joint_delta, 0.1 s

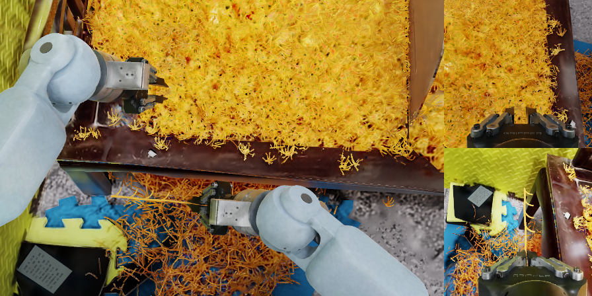R joints -52 74 -9 96 -33 -35 -44, 410 67 -7, 35 48 -80, 94 -24 26, 4. L joints -3 -56 43 -70 -1 10 58, 591 81 103, 17 -43 -89, -93 22 -28, 19. Camera 114 58 1286, 29 -5 -96, -17 -99 0

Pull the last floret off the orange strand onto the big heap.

R458501512483467548542496 L515498486508496471463481
